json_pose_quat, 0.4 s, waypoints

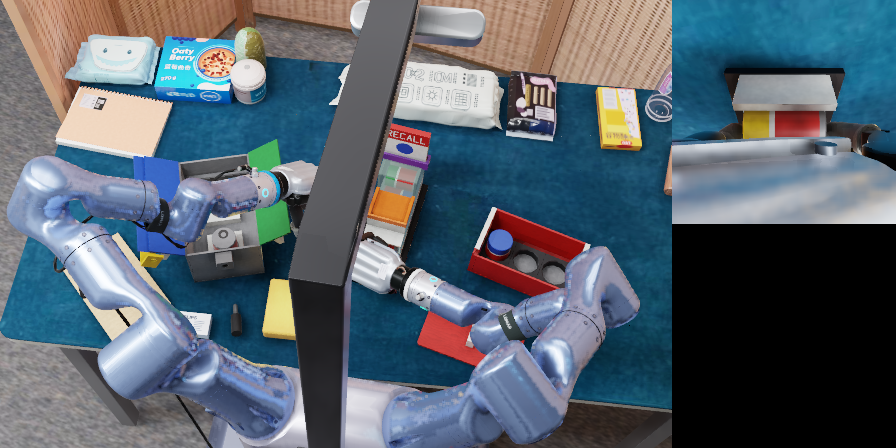R 360 -21 53, 42 -6 -91, 15 99 0, 59, tips -23 66 137, -29 143 136, -29 83 76, -47 87 73, -63 88 64. L 356 86 183, -49 -46 -74, 83 -50 -24, 59, tips 33 70 137, 38 147 134, 36 85 76, 53 87 71, 71 91 66. Camera -339 -48 1463, 48 7 -87, 15 -99 0
{"right": {"position": [0.360, -0.021, 0.053], "rotation": [0.216, 0.073, 0.973, -0.016], "gripper": 0.059, "thumb": [-0.023, 0.066, 0.137], "index": [-0.029, 0.143, 0.136], "middle": [-0.029, 0.083, 0.076], "ring": [-0.047, 0.087, 0.073], "little": [-0.063, 0.088, 0.064]}, "left": {"position": [0.356, 0.086, 0.183], "rotation": [0.067, 0.792, 0.495, -0.352], "gripper": 0.059, "thumb": [0.033, 0.070, 0.137], "index": [0.038, 0.147, 0.134], "middle": [0.036, 0.085, 0.076], "ring": [0.053, 0.087, 0.071], "little": [0.071, 0.091, 0.066]}}

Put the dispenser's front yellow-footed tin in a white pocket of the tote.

{"right": {"position": [0.360, -0.022, 0.105], "gripper": 0.030, "index": [-0.029, 0.144, 0.136]}, "left": {"gripper": 0.065, "thumb": [0.033, 0.071, 0.137]}}
